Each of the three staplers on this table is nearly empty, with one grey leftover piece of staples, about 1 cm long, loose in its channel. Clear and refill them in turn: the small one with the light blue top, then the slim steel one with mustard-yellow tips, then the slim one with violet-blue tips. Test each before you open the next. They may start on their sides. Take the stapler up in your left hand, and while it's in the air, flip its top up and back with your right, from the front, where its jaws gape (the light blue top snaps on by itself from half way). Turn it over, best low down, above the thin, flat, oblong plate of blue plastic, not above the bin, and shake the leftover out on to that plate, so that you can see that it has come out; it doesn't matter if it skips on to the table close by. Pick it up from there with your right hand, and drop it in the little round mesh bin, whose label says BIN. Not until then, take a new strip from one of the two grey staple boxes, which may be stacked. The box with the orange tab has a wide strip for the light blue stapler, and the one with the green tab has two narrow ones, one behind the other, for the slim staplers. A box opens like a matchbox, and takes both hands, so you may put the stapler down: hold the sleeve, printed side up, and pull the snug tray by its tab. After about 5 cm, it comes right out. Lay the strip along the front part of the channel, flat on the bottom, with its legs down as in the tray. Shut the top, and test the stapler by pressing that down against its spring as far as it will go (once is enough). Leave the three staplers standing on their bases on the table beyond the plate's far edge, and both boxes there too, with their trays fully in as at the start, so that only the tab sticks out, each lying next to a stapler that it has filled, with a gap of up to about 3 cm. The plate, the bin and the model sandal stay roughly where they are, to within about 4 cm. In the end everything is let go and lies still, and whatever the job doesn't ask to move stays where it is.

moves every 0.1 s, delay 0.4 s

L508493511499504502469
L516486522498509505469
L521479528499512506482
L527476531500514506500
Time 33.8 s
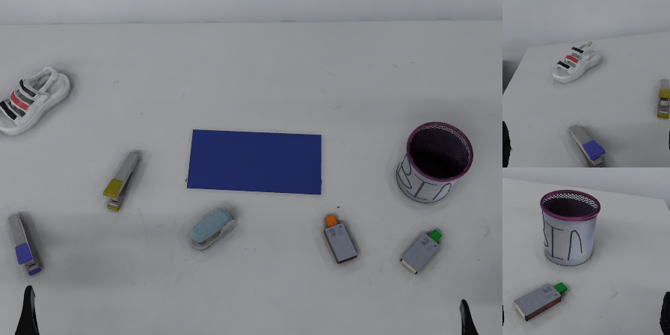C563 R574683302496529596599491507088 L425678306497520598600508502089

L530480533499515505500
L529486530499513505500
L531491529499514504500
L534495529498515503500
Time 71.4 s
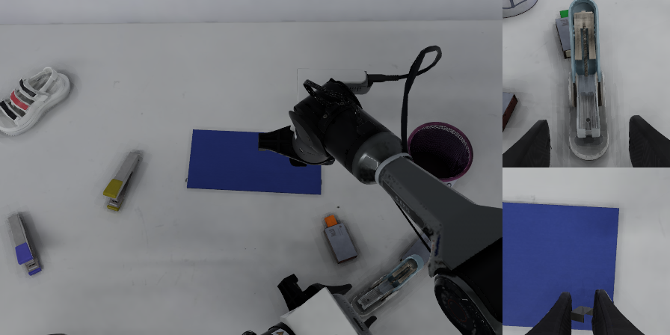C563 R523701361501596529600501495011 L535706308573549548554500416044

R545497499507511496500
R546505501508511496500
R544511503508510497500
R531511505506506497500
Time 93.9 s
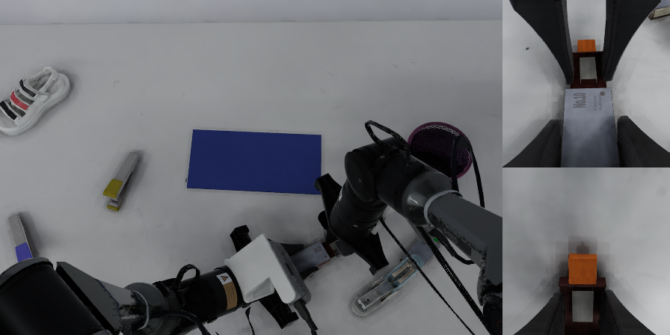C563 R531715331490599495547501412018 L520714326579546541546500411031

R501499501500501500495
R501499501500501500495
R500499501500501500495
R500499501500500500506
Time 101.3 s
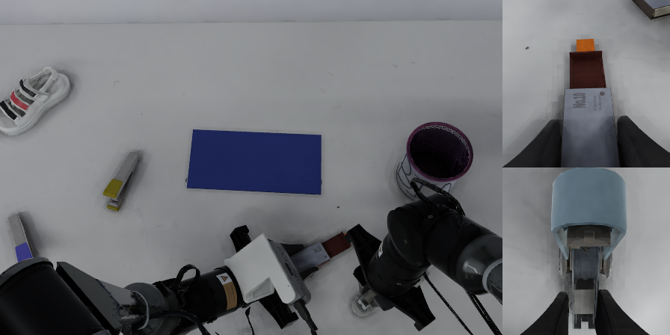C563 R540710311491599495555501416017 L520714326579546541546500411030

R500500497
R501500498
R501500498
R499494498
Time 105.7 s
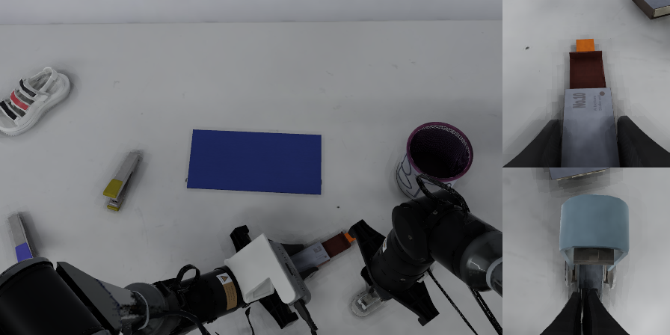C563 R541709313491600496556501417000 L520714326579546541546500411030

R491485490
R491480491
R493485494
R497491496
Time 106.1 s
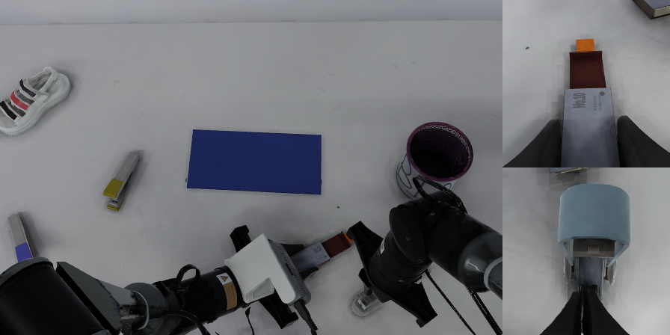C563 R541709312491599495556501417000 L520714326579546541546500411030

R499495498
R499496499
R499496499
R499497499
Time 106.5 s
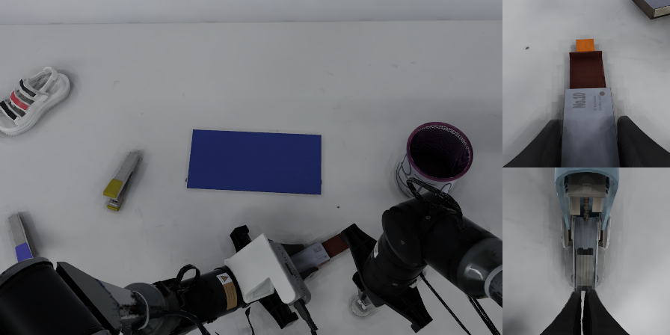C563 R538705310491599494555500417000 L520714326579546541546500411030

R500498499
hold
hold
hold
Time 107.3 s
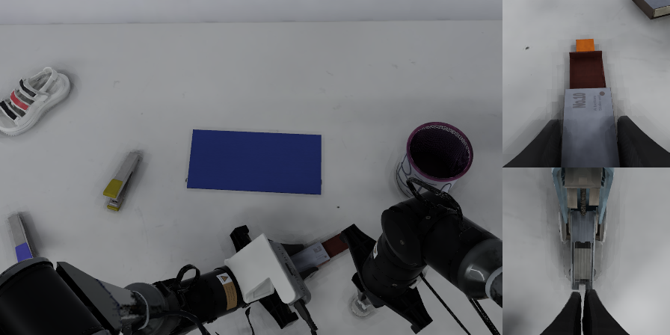C563 R538705309491599493555499417000 L520714326579546541546500411030

R503504536502504496507
R505504537503504496500
R505504535503504496500
R505505532503504496500
R504507527502504497500
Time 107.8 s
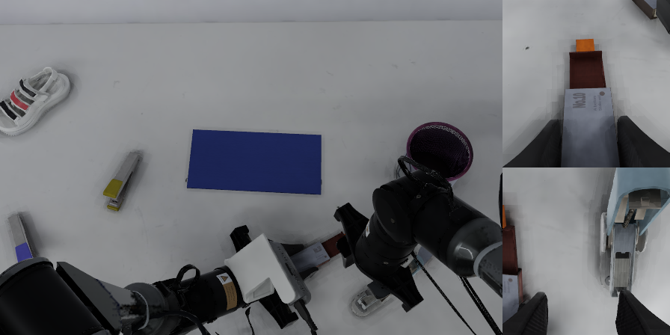C563 R536703317492600496553501415038 L520714326579546541546500411030

R504507524502503497500
R505506521502502497500
R505504517502502498500
R505505511
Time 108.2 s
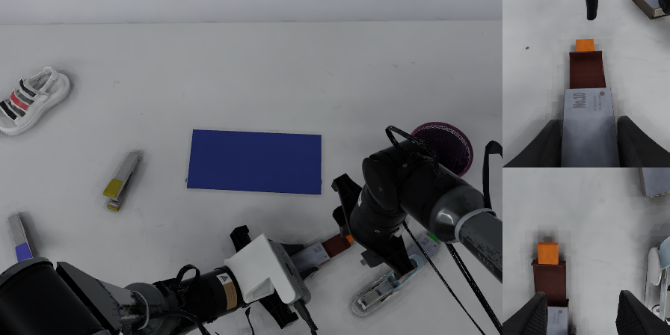C563 R536705328495600499549502413038 L520714326579546541546500411030

R505507506
R504508505500501499500
R504509505
R504510505
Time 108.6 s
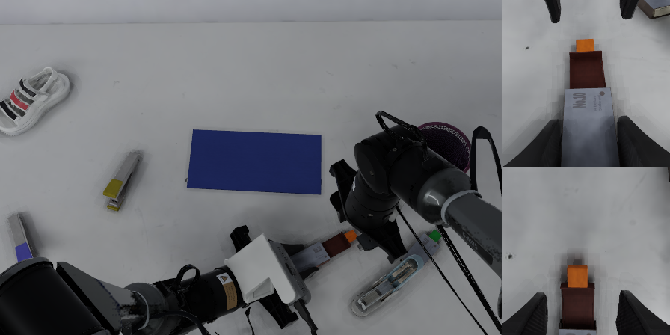C563 R536707333497600500547501412038 L520714326579546541546500411030

R503507505
R503505504
R504503503
R504502502
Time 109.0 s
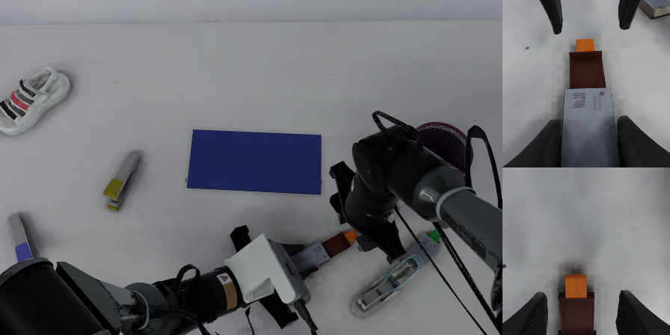C563 R537709333498600498546500411038 L520714326579546541546500411030

R504502502
R504502502
R504502502
R503501501
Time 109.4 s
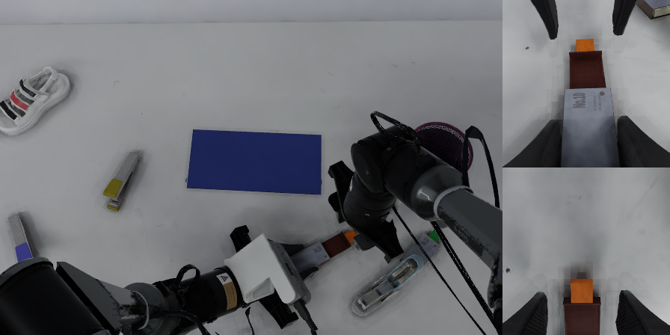C563 R536710334498600499546500411038 L520714326579546541546500411030

R502500501
hold
hold
hold
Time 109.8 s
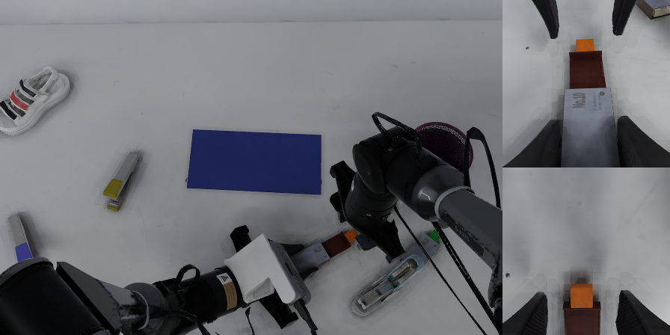C563 R537711334498600500546501411038 L520714326579546541546500411030

hold
R500505501
R500510501500499500500
R500514501499498500500
R501516501
R500511501
R500506500
R499502499500498500495
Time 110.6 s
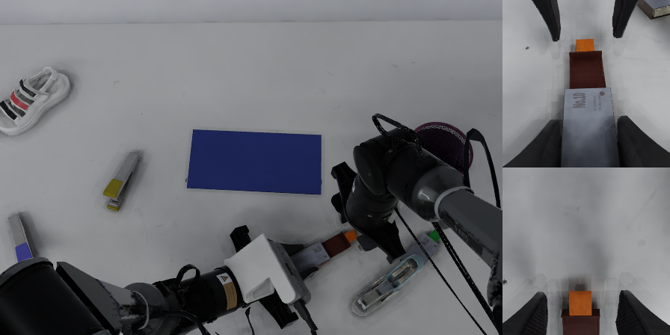C563 R538712334498600500546501411038 L520714326579546541546500411030

R499501499500499500495
R499500499500499500492
R499500499500499500492
R499500499500499500492
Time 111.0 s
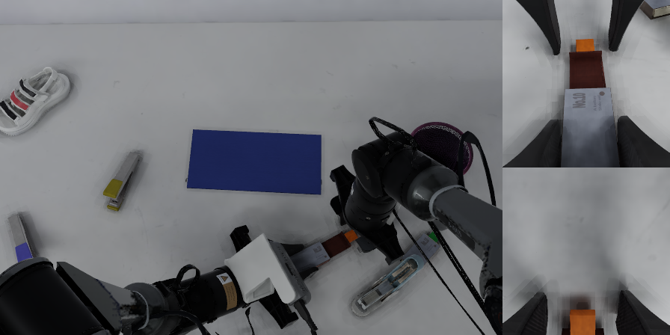C563 R538716335498600500547500412037 L520714326579546541546500411031

R499500499500499500492
R499500499500499500492
R499500500500499500492
R499500500500499500494
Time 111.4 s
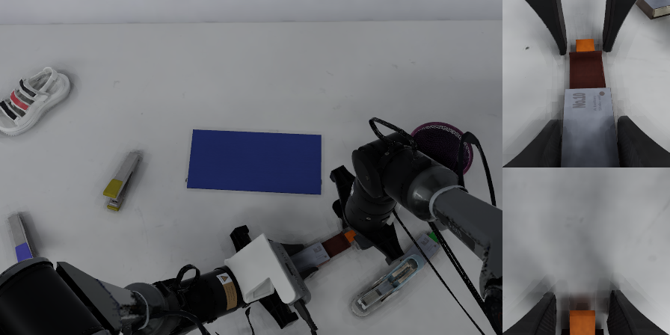C563 R538716335498600500547500412027 L520714326579546541546500411031

hold
hold
hold
hold
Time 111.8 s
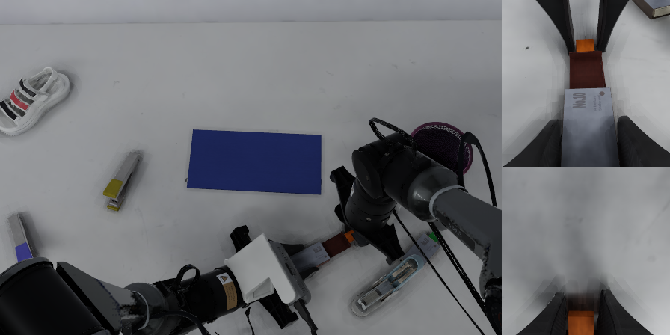C563 R538716335498600499548500412016 L520714326579546541546500411031

R495500497500501500500
R490499494
R486499492500503500500
R485499491500504500500
R487499491500503500500
R489499492
R490499493
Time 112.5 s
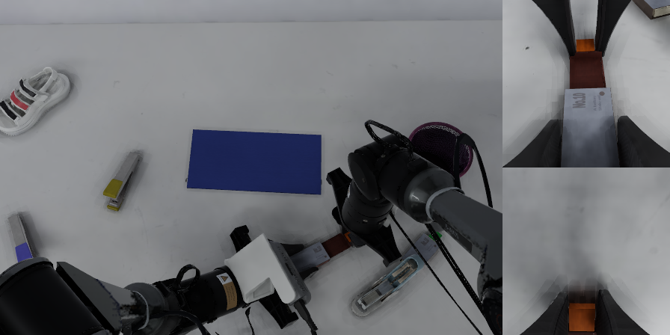C563 R536716334498600499548500412014 L520714326579546541546500411031

R490499494
R490498494
R491498495
R494498496
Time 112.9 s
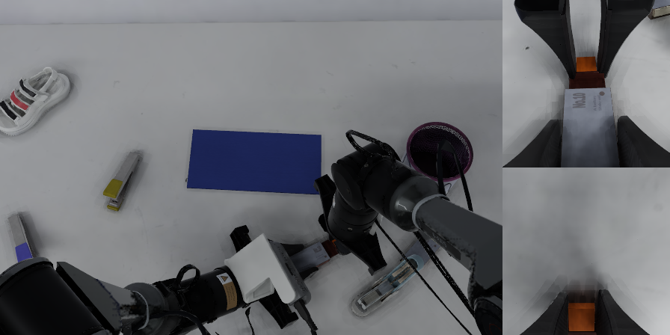C563 R532716332499600499546500411014 L520714326579546541546500411031

R497498498
R497498498
R497498499
R500498500500501500510
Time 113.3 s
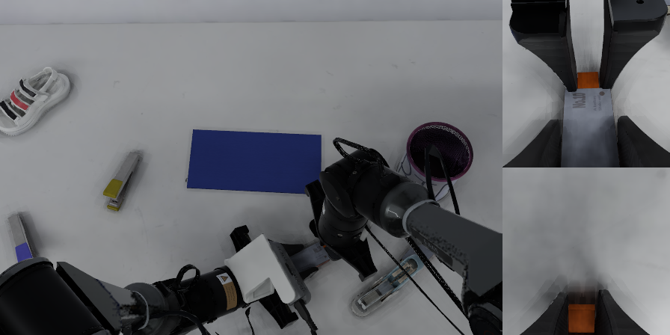C563 R529716330499600499546500411014 L520714326579546541546500411031

R503497502500501500510
R503492502500501500506
R503486501
R500478500
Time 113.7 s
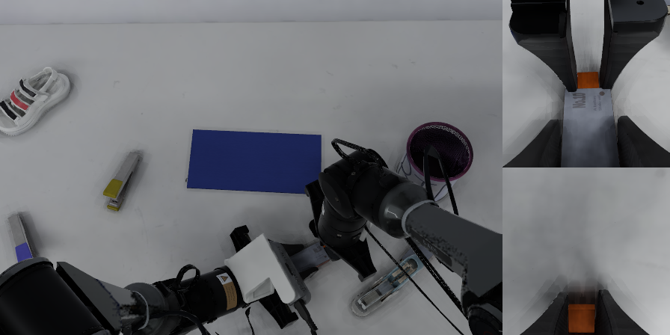C563 R529716330499600500546500411016 L520714326579546541546500411031

R498472500
R499478500
R500487500
R501494501
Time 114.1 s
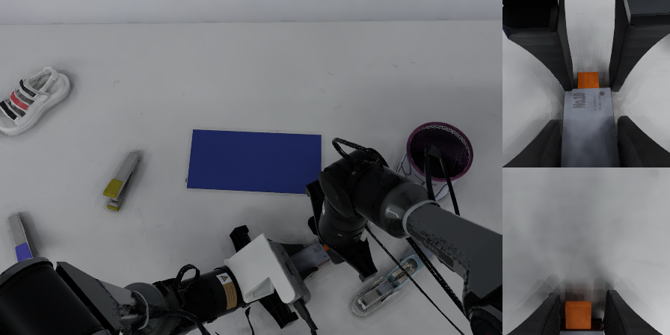C563 R529715329499600499546500411023 L520714326578546541546500411031

R501495502
R501496502
R501496502
R501496501
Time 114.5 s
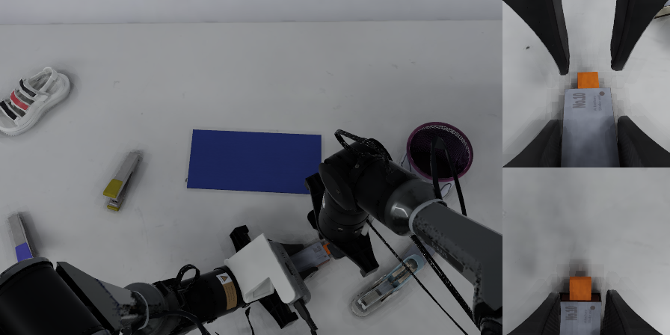C563 R528709329499600499546500411023 L520714326578546541546500411031

R501497501
R501498501
hold
hold
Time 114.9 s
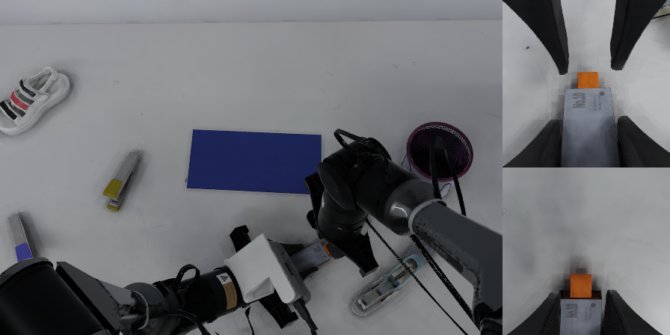C563 R528709329499600499546500411023 L520714326578546541546500411031

hold
R515487499502499502495 L500488505500498500500
R529473497505498504495 L501476510500497500500
R536469495505497504492 L504475524501491499500
R535473494503496504492 L507480534501487498500
R529480494502496503493 L507488536500486499500
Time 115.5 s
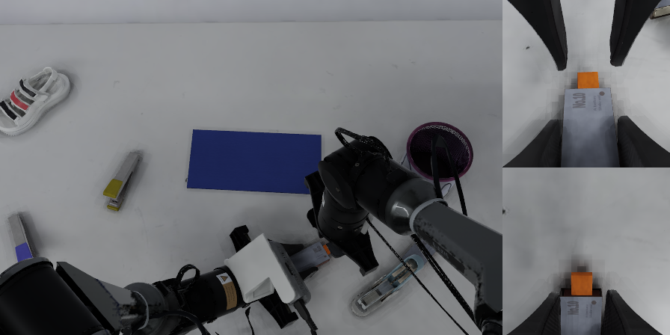C563 R529708330499600500546500411023 L520714326578546541546500411031

R531490492499495502494 L506492538500485499500
R536498490496495501495 L507495538500485499500
R536503490494495501495 L507496535500486500500
R536510490492495500495 L507494536501486499500
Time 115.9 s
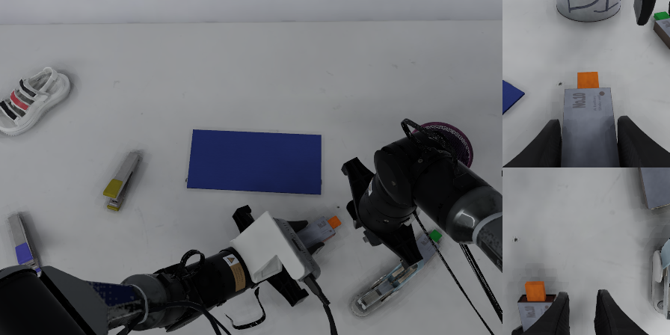C563 R539696330494600507547509412012 L521706334575544549555500416031

R536516491491495500500 L508492538501486499500
R534519491490495500500 L508491537501487499500
R521516492492496500500 L508490538501489499500
R508513494494497500500 L508489539501490499500
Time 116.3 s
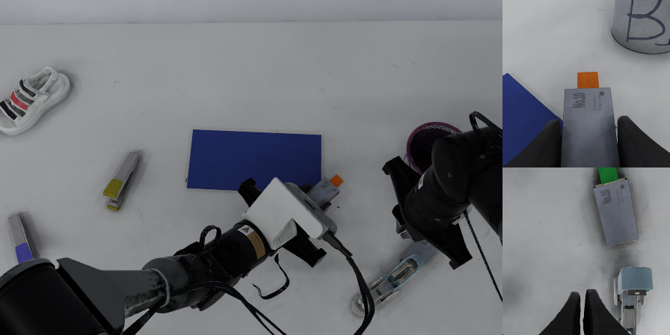C563 R552693328493600504550507413000 L524705347567542562568500427031

R500511495495498501506 L508488541501490499500
R499511495496499501500 L505489528500493500500
R498511495496499501500 L504488530500493500500
R498511495496499501500 L506487534501493500500
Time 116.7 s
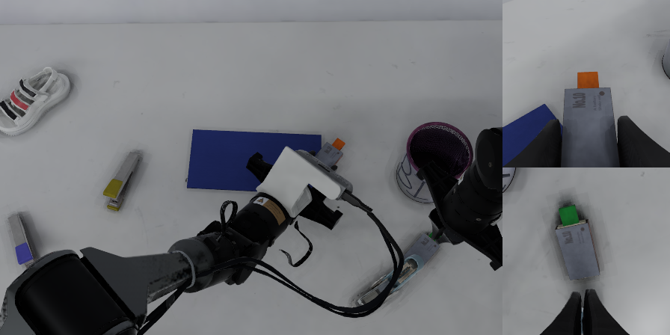C563 R562695326493600499553503415000 L527703360557540571578500437031

R498509497497499501500 L507485539501493499500
R499505499 L507487542500493499500
R499503500 L508489542500494499500
L506497531500495500500
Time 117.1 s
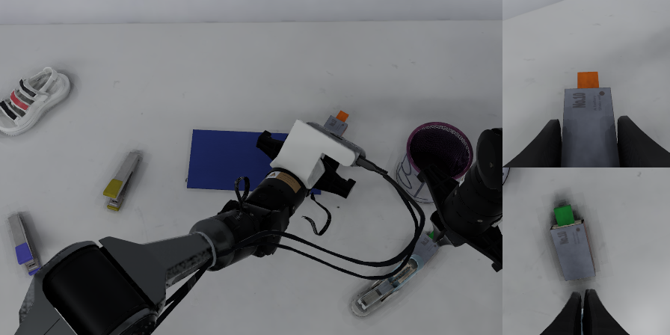C563 R562696325493600497553501416000 L530703370550540577584500446031

L502503520500497501500
L500507509499499501500
L500505504
L500500503501500500500
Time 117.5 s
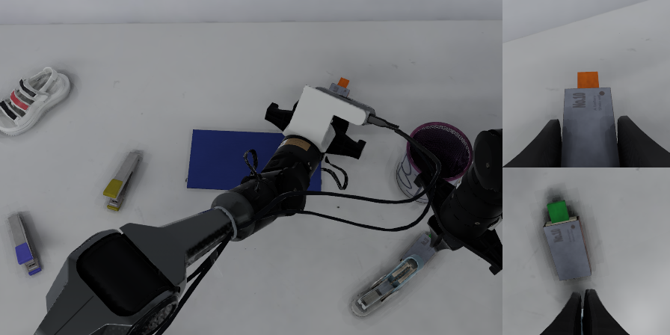C563 R562698325492600495554500416000 L532703384542540582589499455031

L502492502
L502489501
L503488500502502499500
L504487499501503499500
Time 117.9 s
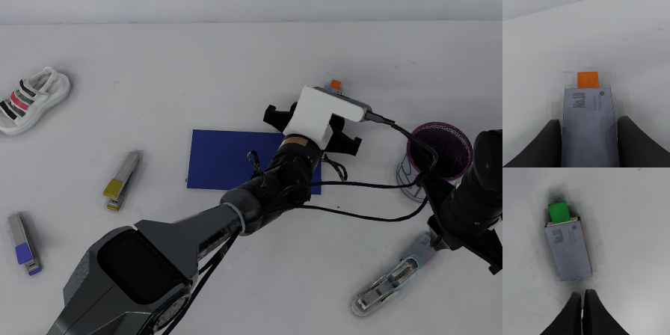C563 R561698325492600495554500416000 L530712387537543582591500459031

L503489499
L502491498501503500500
L502492498
L501494498500502501500
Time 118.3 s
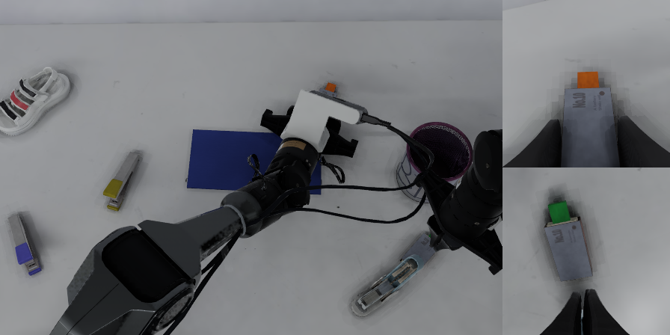C563 R561698325492600495554500416000 L529714388535543583592499461031

L501496498
L501498497
L501497497499503501500
L502497497499503501500
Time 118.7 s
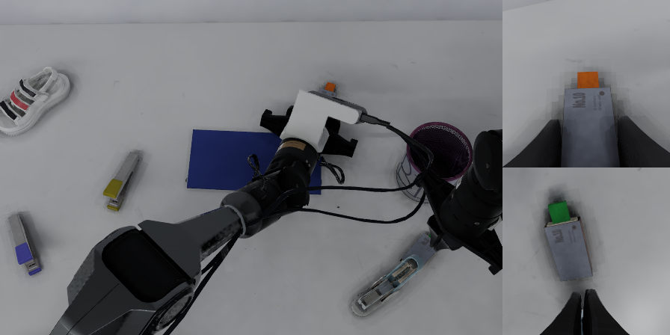C563 R561698325492600495554500416000 L529714388535543583592499462031

L502497496499503501500
L502497496499503502500
L502497496499503501500
L503497496499503501500
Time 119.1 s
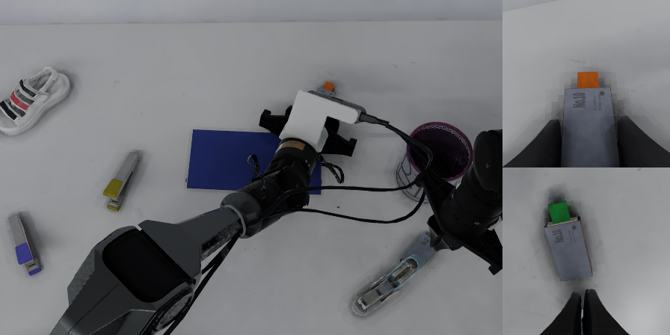C563 R561698325492600495554500416000 L529714388534542584593499463031

L502497497499503501500
L503498497499503501500
L503498497
L503498498
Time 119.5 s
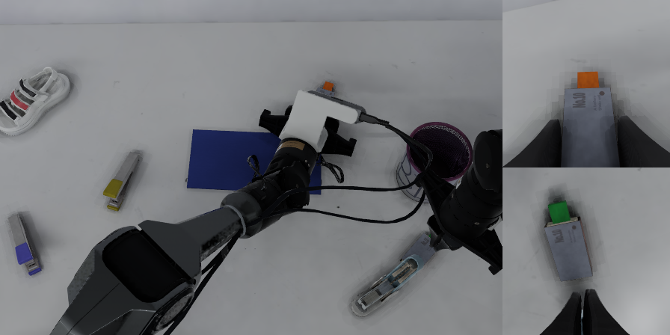C563 R561698325492600495554500416000 L528714388534543584593499463031

L503498499
L502498500
L502498500
L501498500
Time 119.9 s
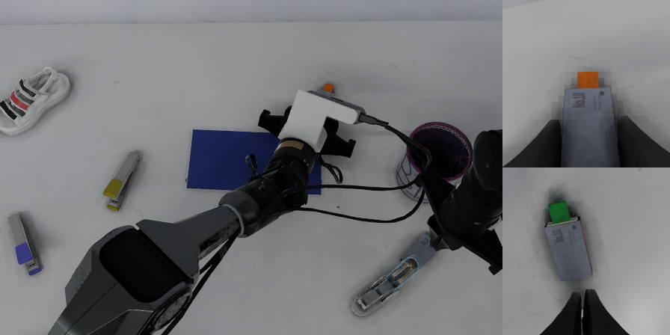C563 R561698325492600495554500416000 L528714388535544583592499462031

L501498500
hold
L501498500
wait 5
L500498501500500500514
L500499501500500500507
hold
hold
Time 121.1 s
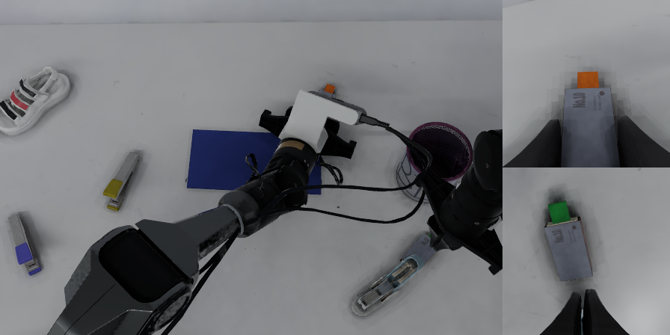C563 R561698325492600495554500416000 L529714387536544582592500461031

hold
hold
hold
hold
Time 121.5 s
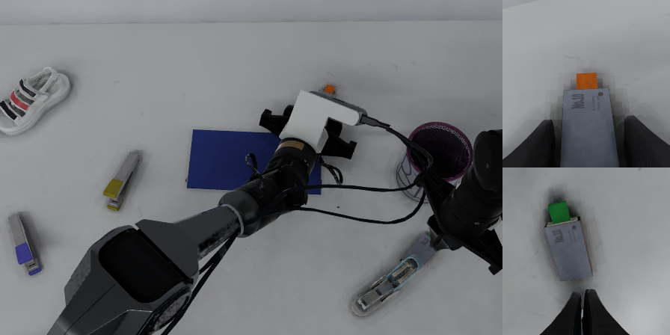C563 R561698325492600495554500416000 L529714387536544582592500460038

hold
L496491492
L493483482
L492483470501502499520
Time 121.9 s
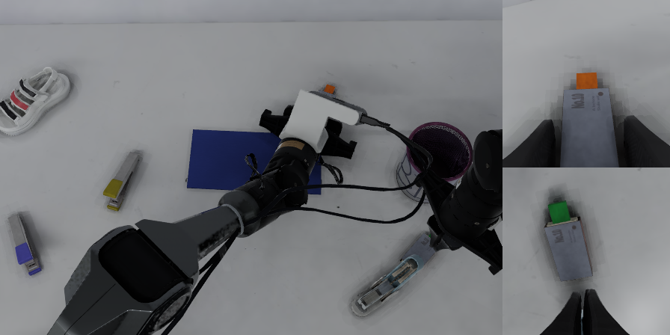C563 R561698325492600495554500416000 L529714387536544582592500460038

L494485462502505499520
L497490463503506500511
L499495461503507500500
L500496460503508499500
L500496457503509499500
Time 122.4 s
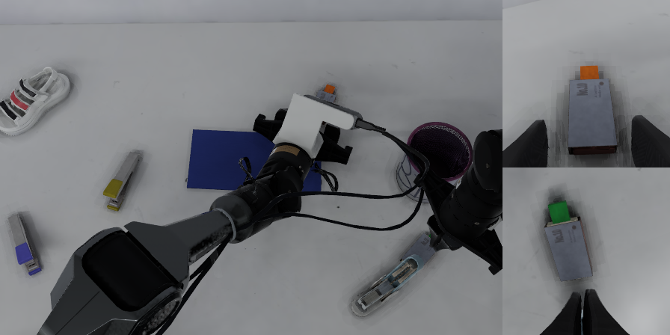C563 R561698325492600495554500416000 L526710382537545581591499459051

L501497471503506499500
L502497471503507499500
L501498467502507499500
L501499459502509498500
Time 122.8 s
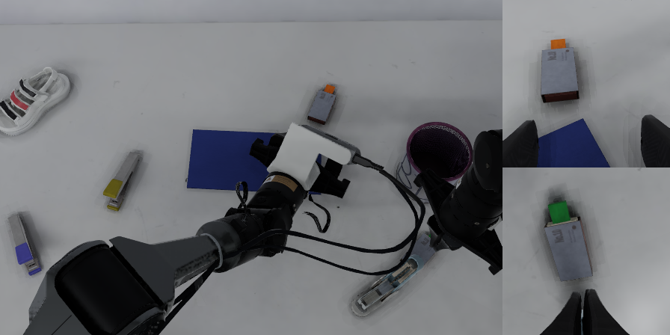C563 R561698325492600495554500416000 L526708368544545578587500451057

L502499470502507498500
L502499469502507498500
L502498466502508499500
L502499458502509499500
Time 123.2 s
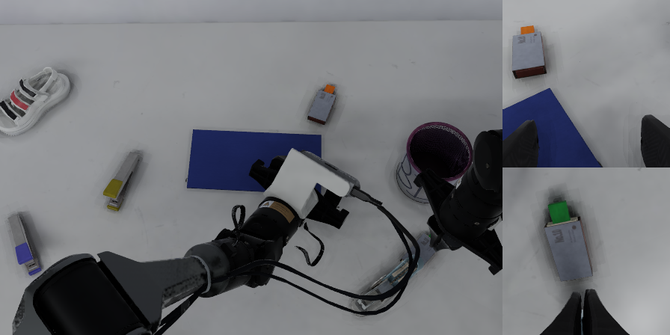C563 R561698325492600495554500416000 L526707357551545573582500443057

L502500470502507499500
L502500469501507498500
L502500466501508498500
L502500458501510499500
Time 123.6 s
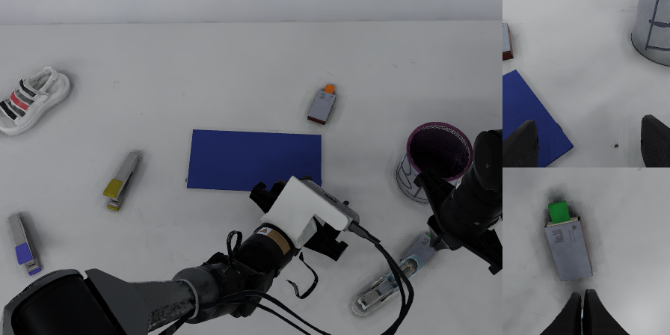C563 R561698325492600495554500416000 L527705345558545568576500435057

L502502469501507499500
L503502469501507499500
L503503465501507498500
L503503459501509498500
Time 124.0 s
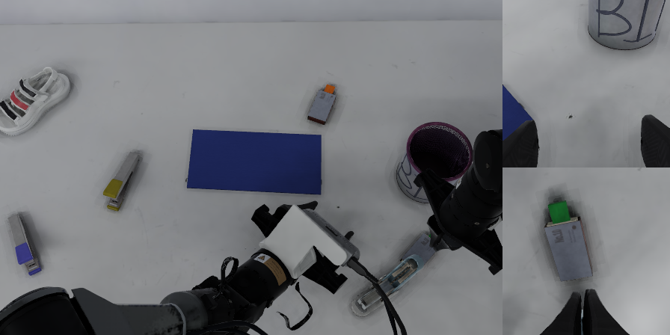C563 R561698325492600495554500416000 L528703334564544562570500428057

L502504469501507499500
L501508474501505499500
L501512476501503498500
L501514476
